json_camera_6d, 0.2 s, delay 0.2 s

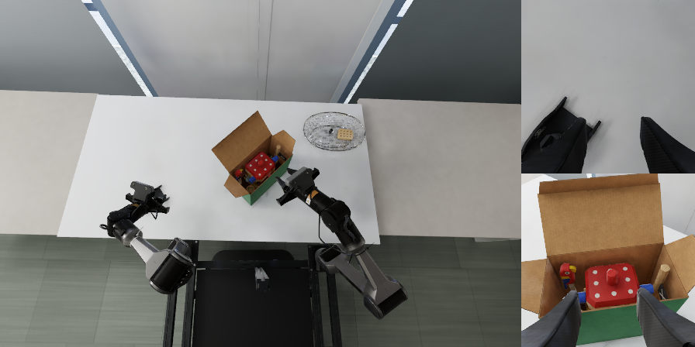R 79 7 797, -56 -47 68, 77 -60 22, 43. L -405 89 949, 16 -29 94, 94 32 -6, 42. Camera 1108, 3 -32 -95
{"right": {"position": [0.079, 0.007, 0.797], "rotation": [-0.304, -0.652, -0.695, 0.771, -0.597, 0.223], "gripper": 0.043}, "left": {"position": [-0.405, 0.089, 0.949], "rotation": [0.288, -0.901, -0.325, 0.944, 0.324, -0.062], "gripper": 0.042}}

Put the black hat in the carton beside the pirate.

{"right": {"position": [0.108, 0.044, 0.771], "rotation": [-0.270, -0.655, -0.706, 0.788, -0.571, 0.229], "gripper": 0.044}, "left": {"position": [-0.452, 0.111, 0.986], "rotation": [0.245, -0.935, -0.257, 0.961, 0.268, -0.062], "gripper": 0.043}}
